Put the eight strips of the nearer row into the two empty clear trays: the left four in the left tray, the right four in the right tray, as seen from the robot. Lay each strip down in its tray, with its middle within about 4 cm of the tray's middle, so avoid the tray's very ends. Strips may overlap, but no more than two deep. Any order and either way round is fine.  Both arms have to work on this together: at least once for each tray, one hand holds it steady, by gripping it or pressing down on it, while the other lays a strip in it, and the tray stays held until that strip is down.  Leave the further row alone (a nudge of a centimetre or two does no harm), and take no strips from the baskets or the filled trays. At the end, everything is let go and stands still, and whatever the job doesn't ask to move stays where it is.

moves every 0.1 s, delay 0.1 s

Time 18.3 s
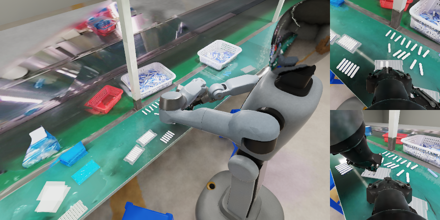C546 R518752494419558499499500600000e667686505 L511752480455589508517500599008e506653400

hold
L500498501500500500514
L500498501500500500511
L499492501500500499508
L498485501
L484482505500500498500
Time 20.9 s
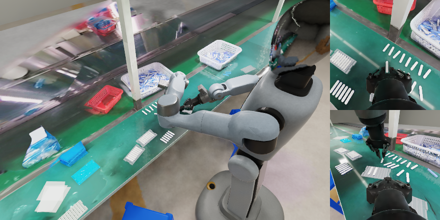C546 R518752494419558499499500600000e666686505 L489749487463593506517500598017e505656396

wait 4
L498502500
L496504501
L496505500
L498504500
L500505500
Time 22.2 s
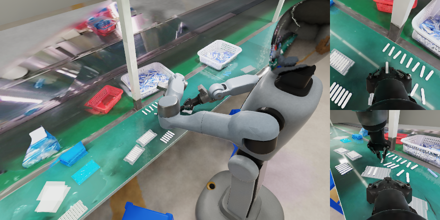C546 R518752494419558499499500600000e666686505 L488753487463593507517500599017e506657396

hold
hold
hold
L500500499500500499483
L500500500500500499483
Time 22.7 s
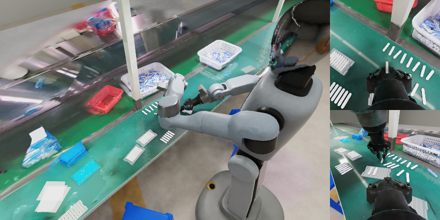C546 R518752494419558499499500600000e666686505 L488753487463593507517500598010e506657396

L501491500500500500491
L504482500500500500494
L516479499500500500494
L527481497501499500494
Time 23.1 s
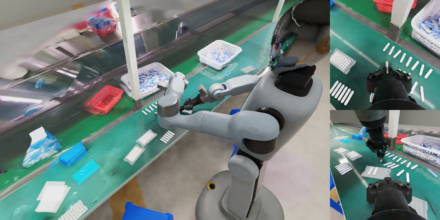C546 R518752494419558499499500600000e666686505 L490749487463593506517501599008e505656396

L529486497
L527493497
L525498496
L525501496
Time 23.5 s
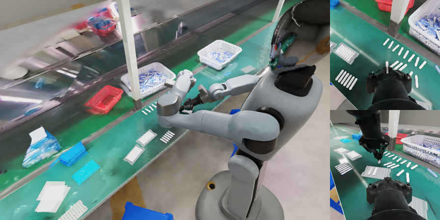C546 R518752494419558499499500600000e666686505 L500745485463593506516499599008e505655396

L522503497
L517502497
L511505498
L508507499
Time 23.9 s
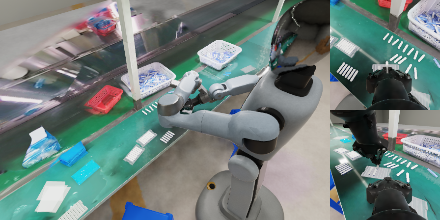C546 R518752494419558499499500600000e666686505 L508746484464593507517499599008e505655397

L506507499e502497504
L504505500e501496504
L502503500
L503503500
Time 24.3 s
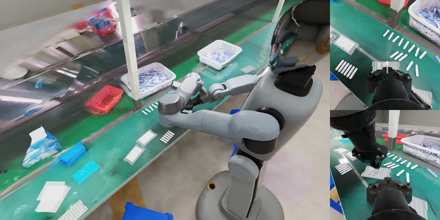C546 R518752494419558499499500600000e666686505 L510749484464593507517500599008e506656398

L503504500
L504505500
L502503500
hold
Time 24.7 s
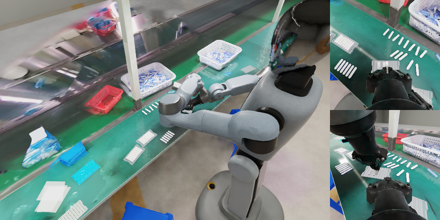C546 R518752494419558499499500600000e666686505 L511750483464593507517500599008e506656398

hold
hold
L501499501500500500514
L500498500500500500511
L500496500500501500508
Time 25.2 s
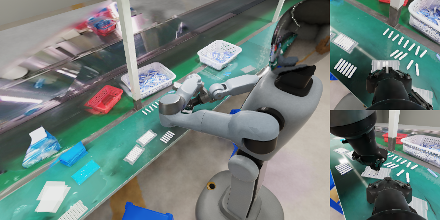C546 R518752494419558499499500600000e666686505 L511751484464593507517500599016e506656398

L500494500500502500500
L497490501500509501500
L496487501501516501500
L492488504501518502500
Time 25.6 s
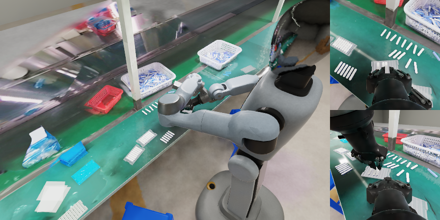C546 R518752494419558499499500600000e666686505 L510747484464593512529499596017e505654396

L490490506501518502500
L488492508501518502500
L485495507501517502500
L486498507501517501500
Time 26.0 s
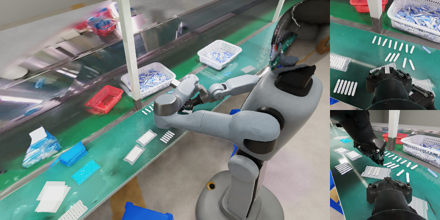C546 R518752494419558499499500600000e666686505 L507745487466592521551499586017e501650391

L485499507501517501500
L484501507501517502500
L485502507501516502500
L489502503500510501500e497503491
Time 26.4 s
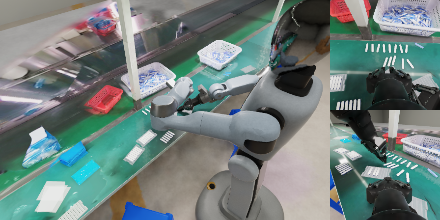C546 R518752494419558499499500600000e666686505 L501746492472590533574498568017e499647385

L490501502500508501500e498504492
L494504504501509500500
L492504502500508501500
L492504500500506501500
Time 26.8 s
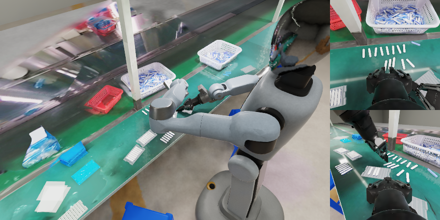C546 R518752494419558499499500600000e666686505 L499747493475590536581499559017e498648383

L494503501500506501500
L494503499500507501500
L496503500500507501500
L495504499500506501500e499488500
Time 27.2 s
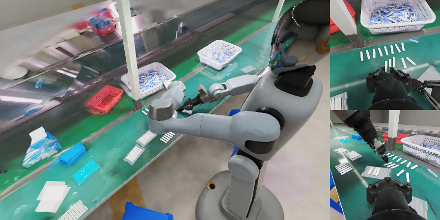C546 R518752494419558499499500600000e666686505 L498748494478590539587499550017e497647382

L496502499500504500500e499486503
L496499500
L498498501
hold
